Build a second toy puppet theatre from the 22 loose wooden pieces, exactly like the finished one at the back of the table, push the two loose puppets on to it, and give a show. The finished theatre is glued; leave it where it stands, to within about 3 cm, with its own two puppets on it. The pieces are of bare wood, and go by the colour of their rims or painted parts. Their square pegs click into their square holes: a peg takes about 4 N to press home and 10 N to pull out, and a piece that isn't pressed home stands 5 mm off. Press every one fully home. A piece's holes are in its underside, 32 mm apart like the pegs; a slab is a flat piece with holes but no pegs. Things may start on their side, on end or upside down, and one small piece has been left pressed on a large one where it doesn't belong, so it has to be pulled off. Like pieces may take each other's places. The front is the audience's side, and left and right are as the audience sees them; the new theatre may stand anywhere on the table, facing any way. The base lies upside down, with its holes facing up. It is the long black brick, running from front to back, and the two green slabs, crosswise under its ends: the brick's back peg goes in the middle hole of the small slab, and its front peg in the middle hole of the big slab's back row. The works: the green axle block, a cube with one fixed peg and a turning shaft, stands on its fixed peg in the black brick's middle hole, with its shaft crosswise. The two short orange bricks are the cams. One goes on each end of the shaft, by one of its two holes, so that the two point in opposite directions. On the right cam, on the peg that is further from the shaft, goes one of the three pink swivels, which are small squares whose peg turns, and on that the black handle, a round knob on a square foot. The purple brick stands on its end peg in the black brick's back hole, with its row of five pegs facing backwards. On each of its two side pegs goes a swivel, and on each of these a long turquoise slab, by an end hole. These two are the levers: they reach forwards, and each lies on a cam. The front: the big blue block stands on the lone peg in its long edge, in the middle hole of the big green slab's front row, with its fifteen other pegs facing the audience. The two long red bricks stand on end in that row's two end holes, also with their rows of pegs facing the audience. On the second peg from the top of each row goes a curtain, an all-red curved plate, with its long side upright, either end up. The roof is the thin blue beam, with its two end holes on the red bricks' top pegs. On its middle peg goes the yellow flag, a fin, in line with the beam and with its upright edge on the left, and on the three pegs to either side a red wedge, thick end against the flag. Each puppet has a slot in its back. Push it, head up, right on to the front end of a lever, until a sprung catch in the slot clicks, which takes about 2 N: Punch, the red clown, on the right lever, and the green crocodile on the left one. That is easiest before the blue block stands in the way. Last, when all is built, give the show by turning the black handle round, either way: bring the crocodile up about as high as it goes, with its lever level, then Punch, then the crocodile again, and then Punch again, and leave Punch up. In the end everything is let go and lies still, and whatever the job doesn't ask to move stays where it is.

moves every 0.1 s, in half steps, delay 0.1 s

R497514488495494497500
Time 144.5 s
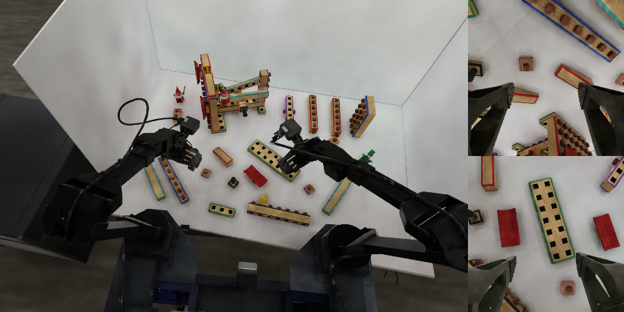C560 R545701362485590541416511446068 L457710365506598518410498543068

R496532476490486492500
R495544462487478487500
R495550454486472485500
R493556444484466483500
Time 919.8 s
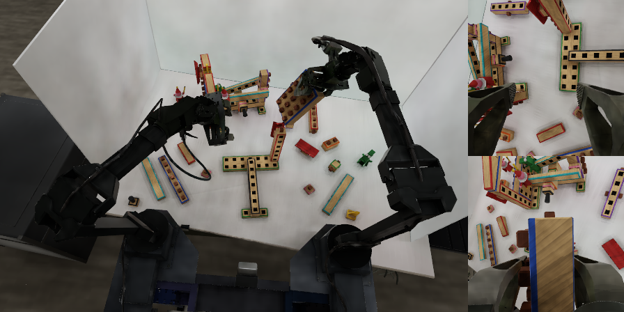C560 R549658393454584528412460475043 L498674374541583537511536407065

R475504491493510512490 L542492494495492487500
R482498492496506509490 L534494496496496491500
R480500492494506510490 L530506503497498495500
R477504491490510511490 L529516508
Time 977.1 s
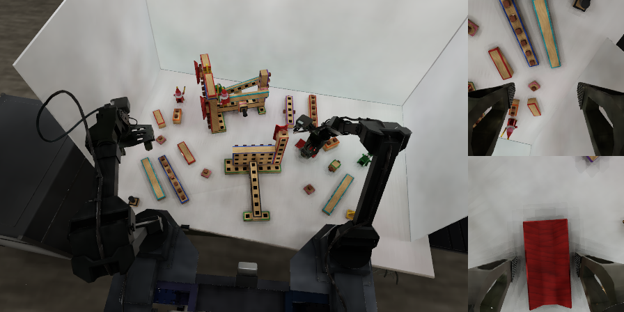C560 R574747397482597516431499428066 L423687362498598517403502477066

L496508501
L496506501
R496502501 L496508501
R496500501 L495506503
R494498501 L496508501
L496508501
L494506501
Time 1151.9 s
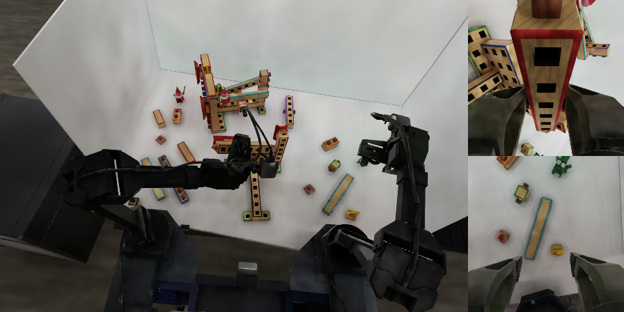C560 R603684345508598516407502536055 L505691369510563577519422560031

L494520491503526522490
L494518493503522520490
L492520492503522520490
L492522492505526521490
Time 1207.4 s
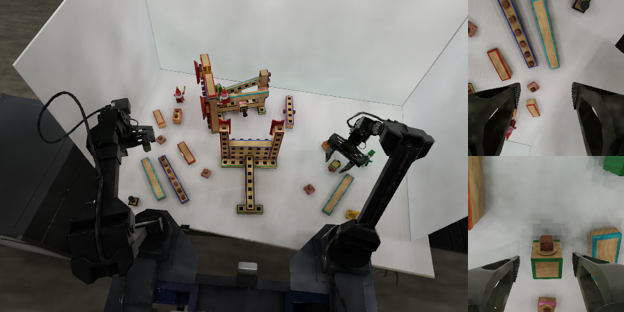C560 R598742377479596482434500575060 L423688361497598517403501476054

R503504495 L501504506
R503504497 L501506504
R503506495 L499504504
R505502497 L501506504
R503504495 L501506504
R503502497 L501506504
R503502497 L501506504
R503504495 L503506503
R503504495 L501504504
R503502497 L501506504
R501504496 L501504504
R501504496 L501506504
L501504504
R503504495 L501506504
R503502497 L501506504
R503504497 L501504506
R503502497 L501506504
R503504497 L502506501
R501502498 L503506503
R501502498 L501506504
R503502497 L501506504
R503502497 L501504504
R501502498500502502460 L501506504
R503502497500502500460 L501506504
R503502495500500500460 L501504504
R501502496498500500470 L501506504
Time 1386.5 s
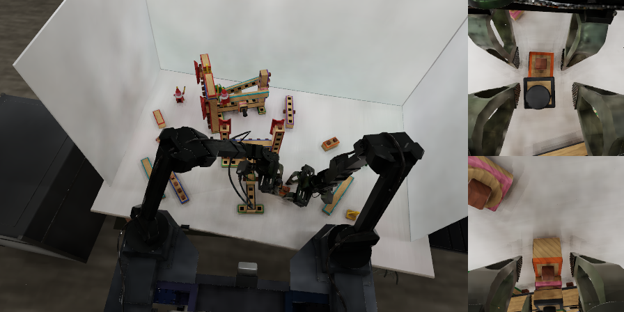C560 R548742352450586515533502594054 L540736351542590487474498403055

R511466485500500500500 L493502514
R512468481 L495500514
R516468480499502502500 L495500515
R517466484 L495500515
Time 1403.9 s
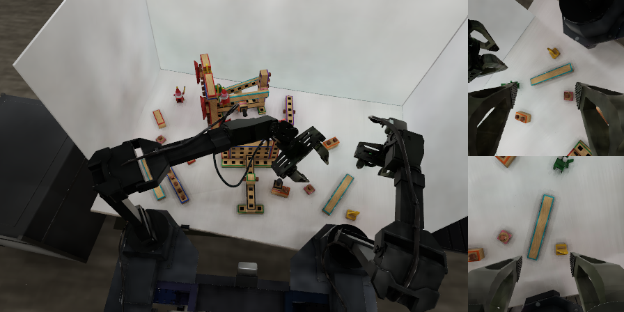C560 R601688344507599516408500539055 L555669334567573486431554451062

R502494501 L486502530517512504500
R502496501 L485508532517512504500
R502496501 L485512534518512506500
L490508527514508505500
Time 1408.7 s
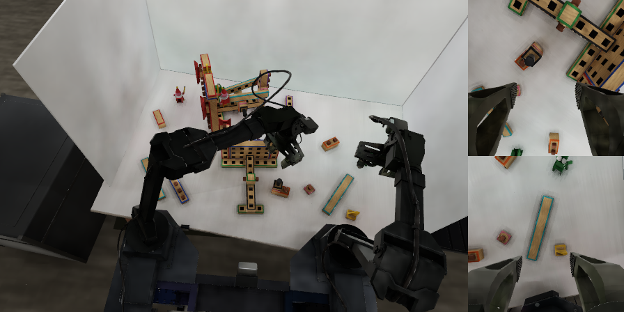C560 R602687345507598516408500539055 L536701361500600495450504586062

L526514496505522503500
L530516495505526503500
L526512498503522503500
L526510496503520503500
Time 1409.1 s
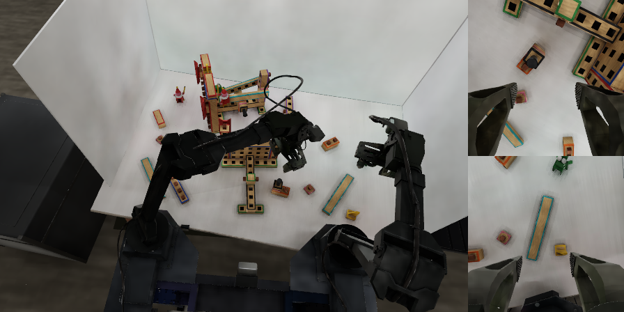C560 R602687345507598516408500539055 L539705360496600496462502592062

L524512496503522503500
L525518494503524503500
L525514494505522503500
L525514492503522503500
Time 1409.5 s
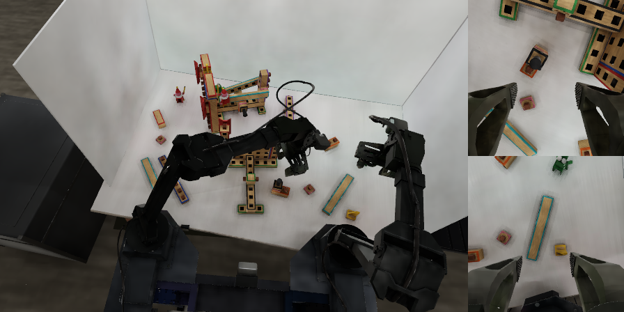C560 R602687345507598516408500539055 L542709359491600497474500597062

L527512494502522501500
L527516492503524503500
L523512495502520501500
L523514493503520503500
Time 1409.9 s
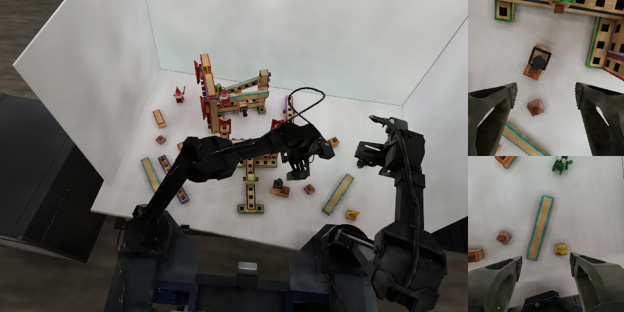C560 R602687345507598516408500539055 L545713357487599499487500599062

L525512492503522503500
L526516488501526504500
L525512492502522501500
L524514490502520501500
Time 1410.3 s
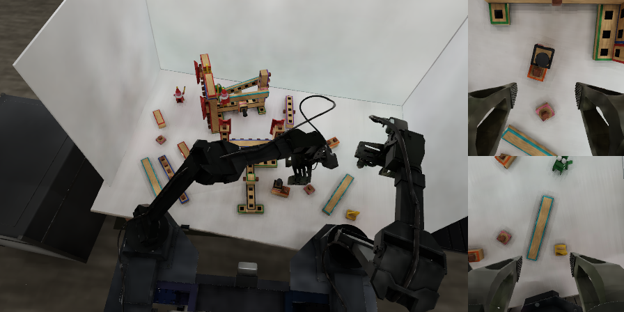C560 R602687345507598516408500539055 L548717355483598500500500600062

L523514493503522503500
L524516490501524504500
L524514488500522502500
L522510491502520501500
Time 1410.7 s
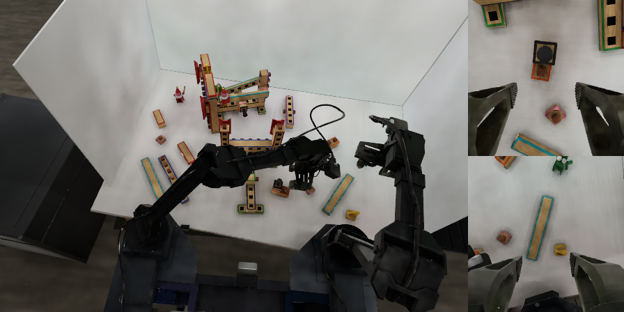C560 R602687345507598516408500539055 L550722353479598502514501599062

L518510490502518501500
L521510491502516500500
L517508494502516501500
L518506496502514500500
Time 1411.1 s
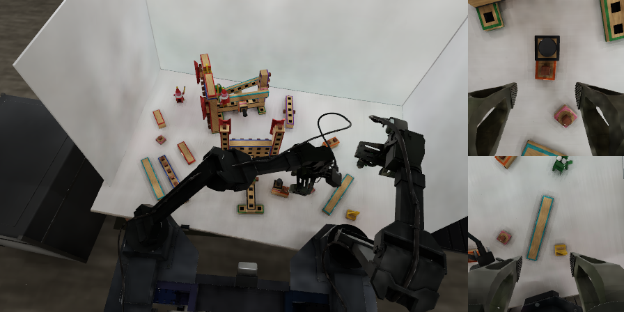C560 R602687345507598516408500539055 L551726351476597504524501597062

L517502494500512500500
L512500497501508498500
L510502500
L508504500
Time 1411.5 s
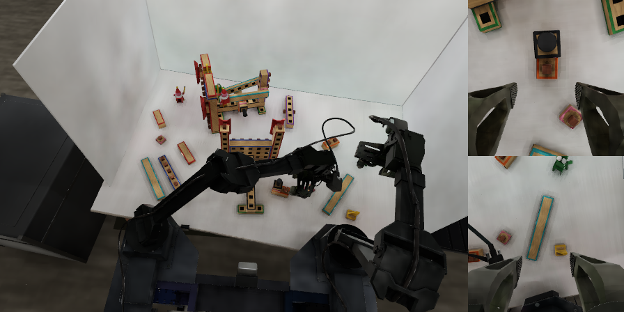C560 R602687345507598516408500539055 L552728350475597506529502596062

L504506499
L501508498500504500500
L501508498
L501506498
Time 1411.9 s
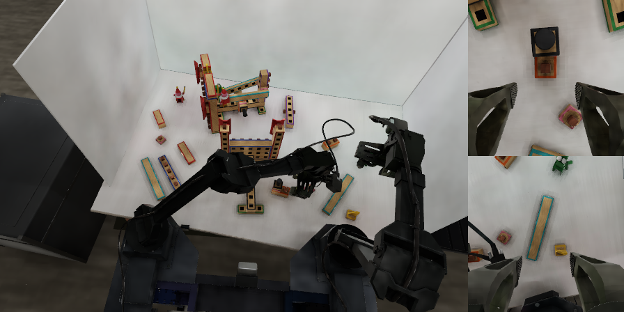C560 R602687345507598516408500539055 L553730351475597506530502595062

L500506500
L500508498
L500508500
L500506502502502500500
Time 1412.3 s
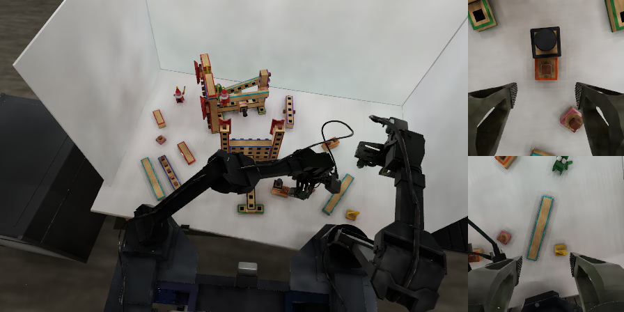C560 R602687345507598516408500539055 L552732350475597506530502595062

L500508500
L501506498
L502506500
hold
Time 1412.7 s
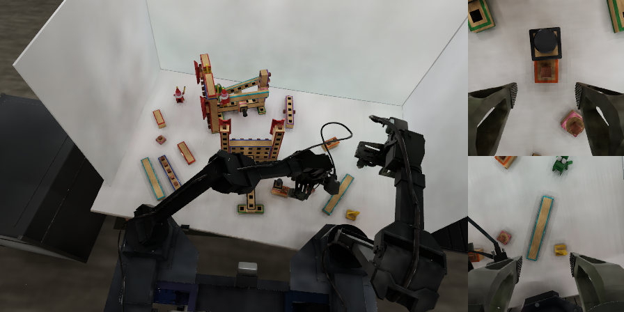C560 R602687345507598516408500539055 L552733351474596506531502595062

L504498499
L504496501
L504496499
L504496499
L504498499
L504496499
L504496499
L502496500
L504496499
L504496499
L502496500
L504496499
L502496500
L504494499
L504494499
L504494499
L504494499
L504494501
L502494500
L502494501
L502496500
L504494499
L501496498
L502496500
L497504503
L493512506
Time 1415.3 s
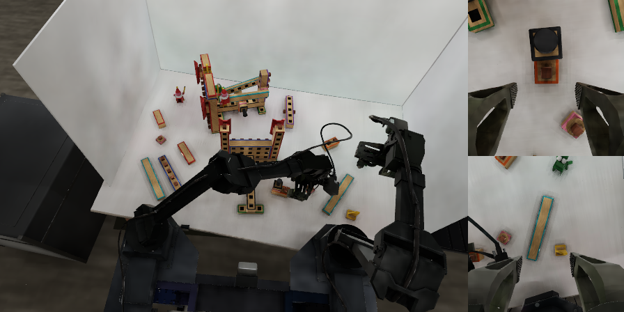C560 R602687345507598516408500539055 L552734350474596506531502595062

L493510506
L494512508
L494514508
L492514510
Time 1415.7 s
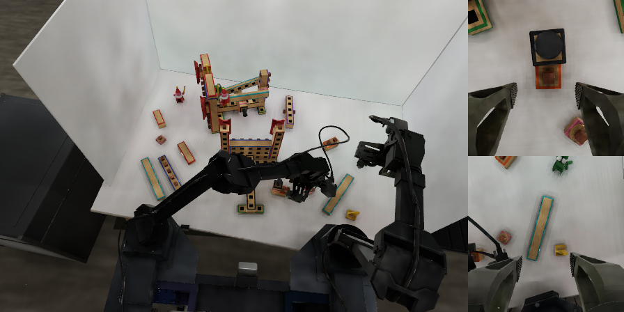C560 R602687345507598516408500539055 L551737350474596507532502595062

L493512512
L493514512
L493514512
L494512512
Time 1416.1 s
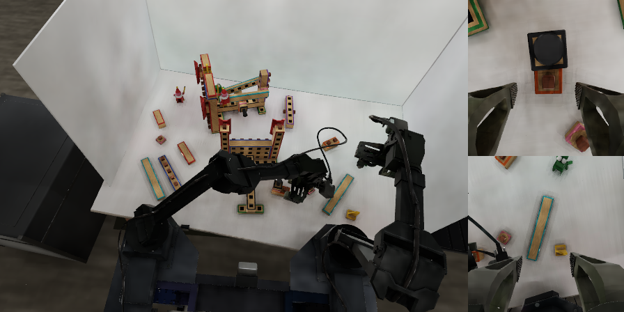C560 R602687345507598516408500539055 L550740351475597507532502595062

L494510512
L492512510
L494510510
L496506509
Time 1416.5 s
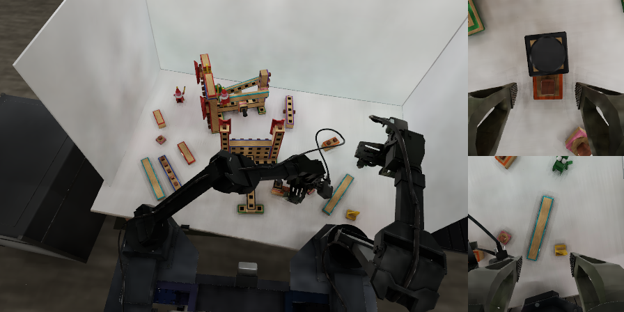C560 R602687345507598516408500539055 L549742351475597507532502595062

L496508509
L494508510
L494510510
L494506510
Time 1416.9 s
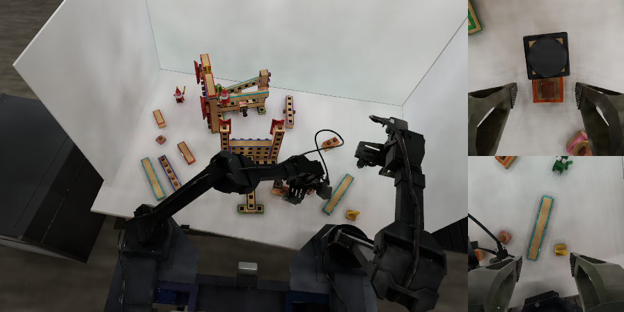C560 R602687345507598516408500539055 L549744351475597507532502595062

L494510510
L496506509
L496506507
L496508507
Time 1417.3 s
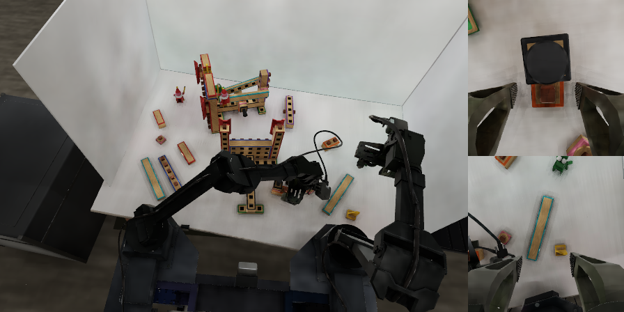C560 R602687345507598516408500539055 L548745351475597507532502595062

L496510509
L496506511
L496502509
L496502509
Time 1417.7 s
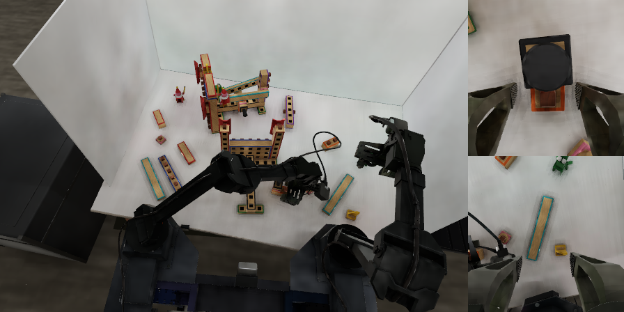C560 R602687345507598516408500539055 L548747351475597507532502595062

L498500509
L496498509
L498496509
L498496509
L498496509
L498496509
L500494510
L500496508
L499496506
L499496506
L498498509
L500496508
L500496508
L499496506
L498498509
L500494510
L500496508
L500496508
L498496509
L500496508
L500496508
L498496511
L498496509
L499496506
L499494506500498500460
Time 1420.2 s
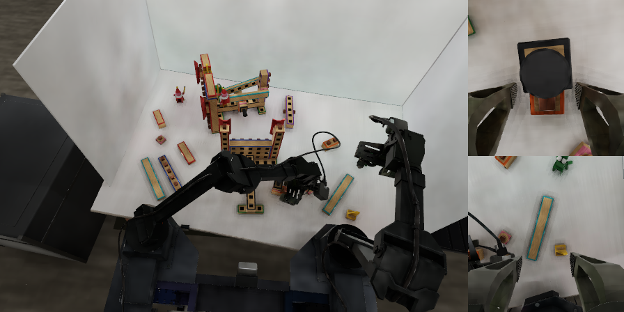C560 R602687345507598516408500539055 L548747352475596507532502595062

L500496508500498500460
L501496506500498500460
L503496505501498498470
L501498506500498498470
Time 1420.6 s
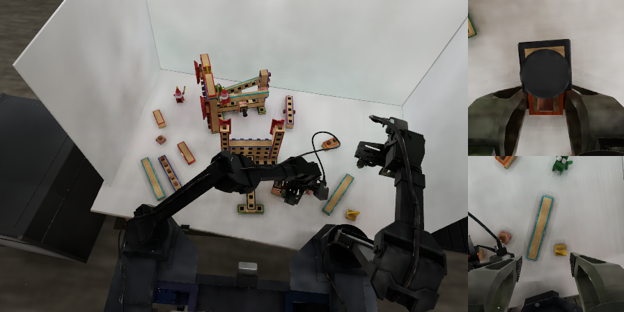C560 R602687345507598516408500539055 L547747352474596506532502595031

L503496505500498498470
L504496507
L504496507
L504496507
L502498508
L503496505
L503496505
L502496508
L504496509
L504496507
L504494507
L506496507
L504496507
L502498508
L503498505
L504494507
L504496507
L502498508
L504494507
L504496507
L503496505
L502496510
L504496507
L503498505
L502498508
L504494507
L504482507
L504472509
L506462509501500496490
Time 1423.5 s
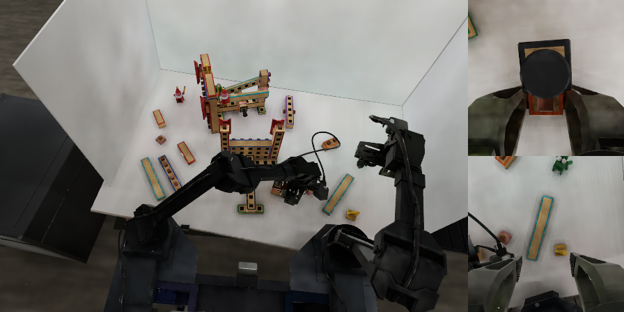C560 R602687345507598516408500539055 L547747352473596506532503595031

L510458508503500493490
L513446511504498493490
L509444512503498493490
L505442511
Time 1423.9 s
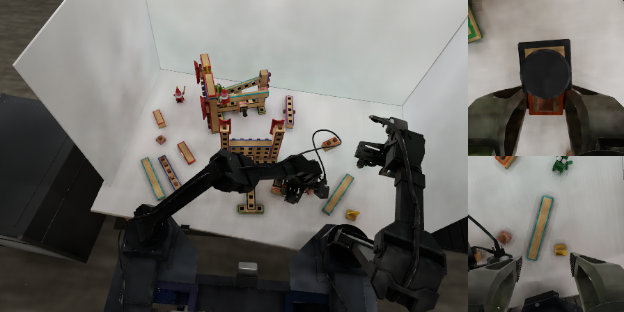C560 R602687345507598516408500539055 L547744352473596506532503595031

L503440514503496495490
L503440514503496495490
L503442512
L505452511503496495490
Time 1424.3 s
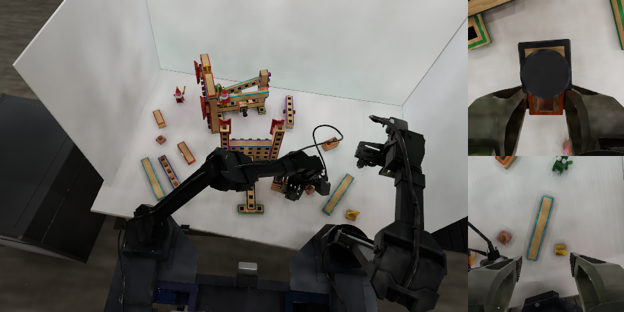C560 R602687345507598516408500539055 L546738352472596506531503595031

L503450514503496495490
L500446516503496495490
L500442516503494495490
L498440517505494495490
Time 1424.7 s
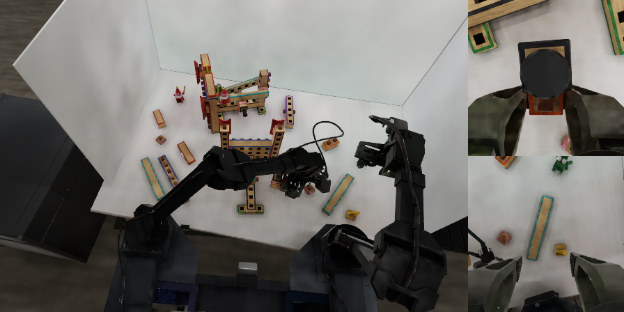C560 R602687345507598516408500539055 L545734353471596506529503596031

L497442515505494495490
L495442515503492497490
L491446514503492497490
L497448513503494495490
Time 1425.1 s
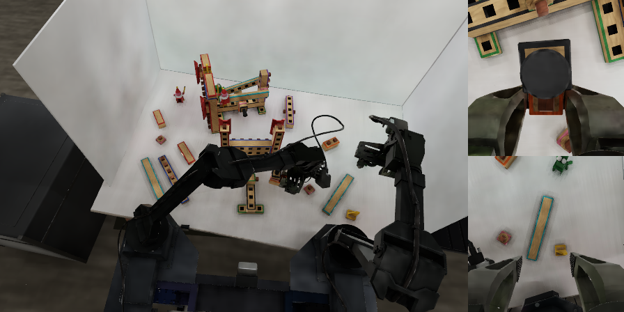C560 R602687345507598516408500539055 L543728354470595506527503596031

L495446515505494495490
L493448514503492497490
L493446512503492497490
L491446514503492497490
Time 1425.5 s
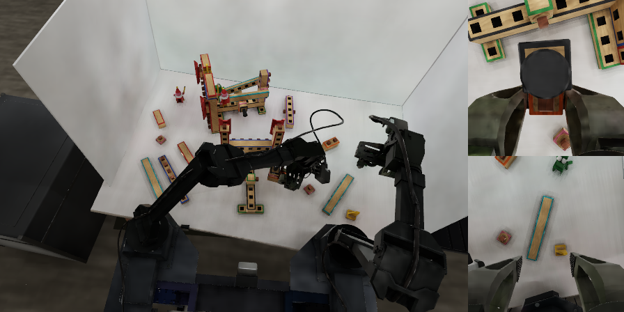C560 R602687345507598516408500539055 L541723355469595505524503597031

L493444514505492495490
L491446514505492495490
L491448512505492495490
L491450512503494497490
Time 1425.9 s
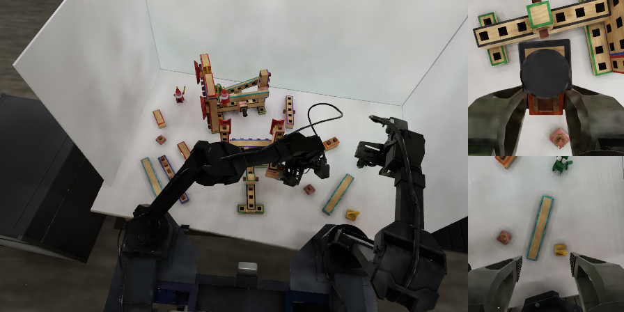C560 R602687345507598516408500539055 L539717356468595505521502598031

L486452509503492497490
L486452509503490497490
L484450510503488497490
L481450506501488498490
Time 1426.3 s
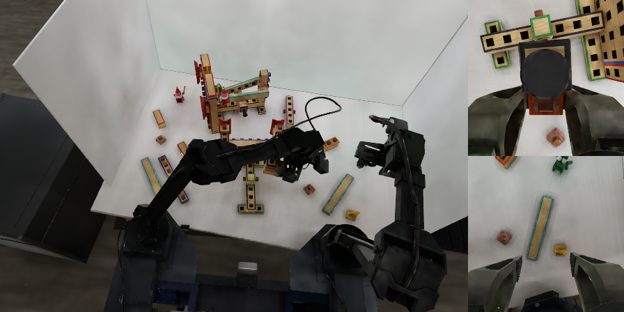C560 R602687345507598516408500539055 L536712357467594504518502598031

L481450506501488498490
L479452505501488498490
L479452505501488498490
L484458504501492498490
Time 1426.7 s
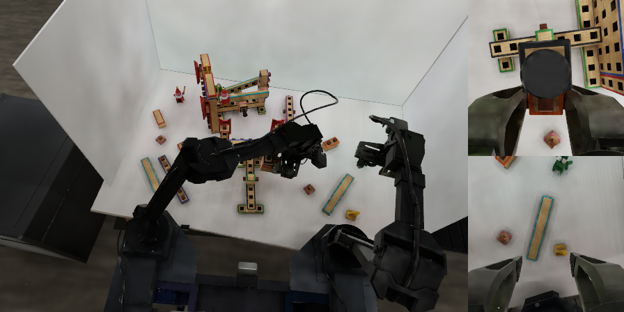C560 R602687345507598516408500539055 L533706358466594502512502599031

L482462502501488498490
L478462501500482498490
L473462500500480498490
L471460501500480498490
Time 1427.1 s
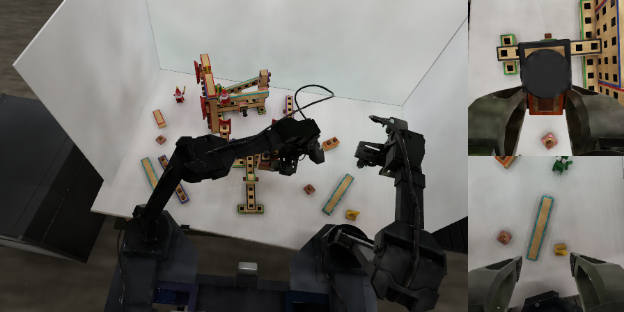C560 R602687345507598516408500539055 L530702357465594499505503600031

L473462498500480498490
L480468501500486498490
L478478495498478499490
L475486489496468499490
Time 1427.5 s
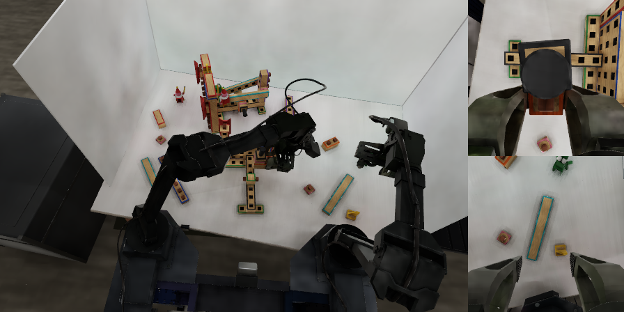C560 R602687345507598516408500539055 L526699357464593494495504600031

L475486491496470499490
L478492487493468497490
L477498483491464498490
L485496487496472499490
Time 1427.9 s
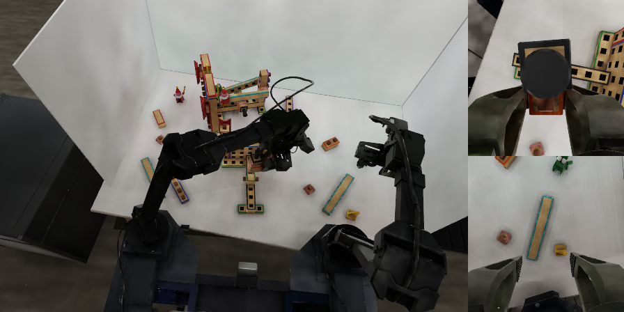C560 R602687345507598516408500539055 L521699354465592484477508597031

L487500487494470499490
L488504482494464499490
L489500488494472499490
L489502488494468499490
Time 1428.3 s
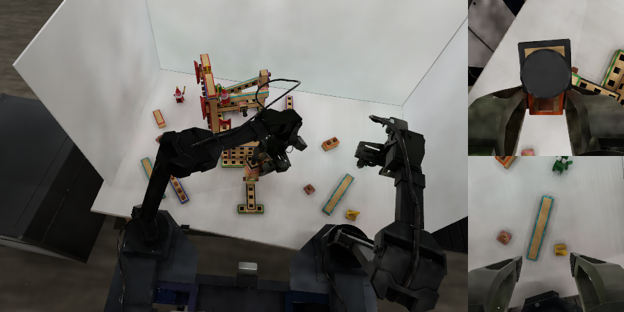C560 R602687345507598516408500539055 L519702351467591474459511590031

L487504480492462502490
L491500486494472501490
L491498488494472501490
L492502481493464504490
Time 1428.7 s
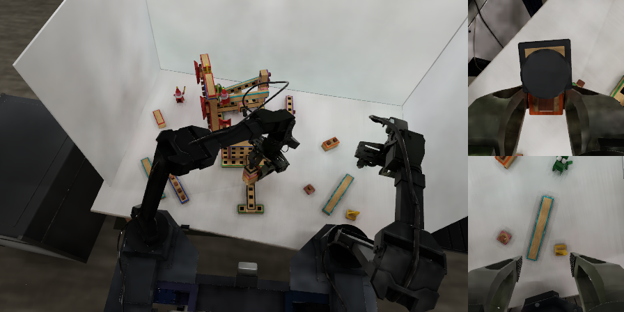C560 R602687345507598516408500539055 L517704348470588464443514581031

L489504480489456507490
L489504480489454507490
L491500479487456507490
L491500478487456507490
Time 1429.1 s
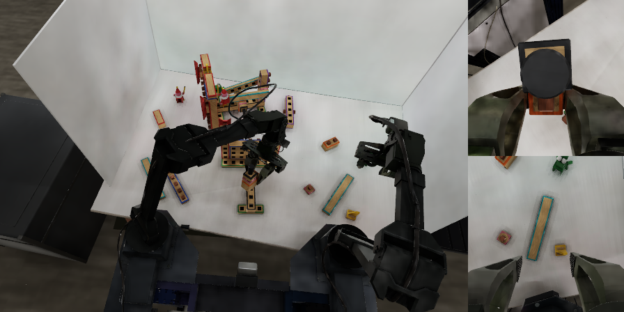C560 R602687345507598516408500539055 L515706344476584452424515563031

L493498479488456509490
L495498479488456509490
L495496481488456511490
L495496481488458511490
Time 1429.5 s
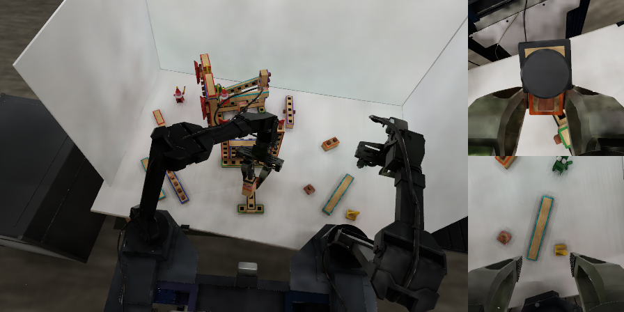C560 R602687345507598516408500539055 L513707340484579440409512540031

L497494488491472506490
L499494488490472509490
L497494486488466511490
L500494490492474508490
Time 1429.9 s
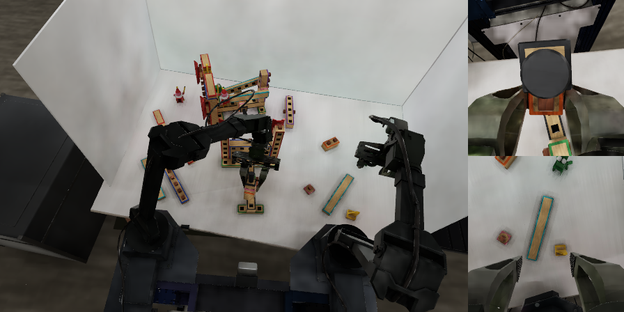C560 R602687345507598516408500539055 L513708337491574433403508521031

L498494492492472508490
L499492488490470511490
L498492492490474509490
L501492494490474509490
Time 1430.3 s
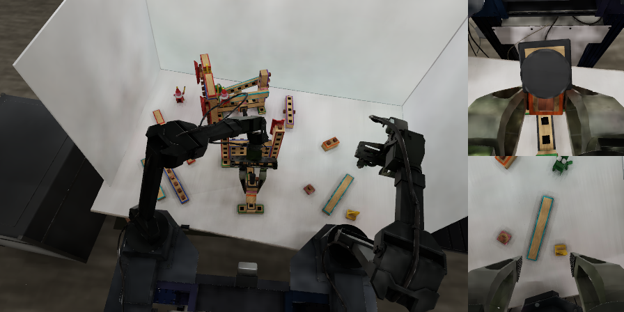C560 R602687345507598516408500539055 L513708335498569428400502505031

L502492489488470511490
L500492490490472511490
L502490491488470511490
L502492491485466514490
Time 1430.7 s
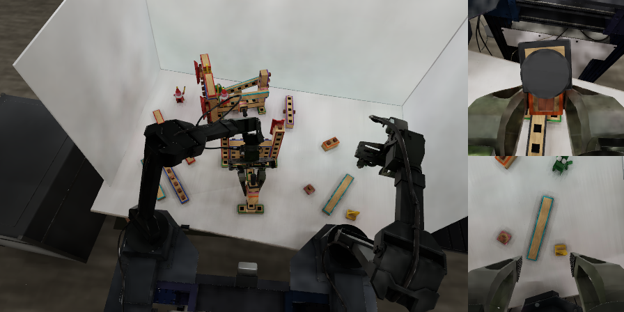C560 R602687345507598516408500539055 L513708333505565424401495489031

L501492494488474511490
L501490496488472511490
L503490493485468514490
L504490493481462517490
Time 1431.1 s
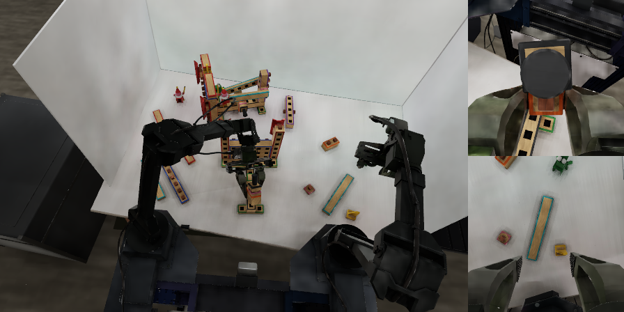C560 R602687345507598516408500539055 L513708331513559421405485473031

L503490493480462519490
L505488495480460519490
L505488495480462519490
L503488497478462520490
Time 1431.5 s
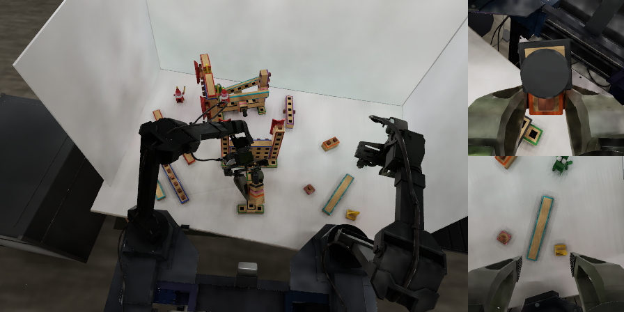C560 R602687345507598516408500539055 L513707330524552418416470456031

L506488499477462518490
L502488501484474512490
L502492501493488504490
L500494500496494501490
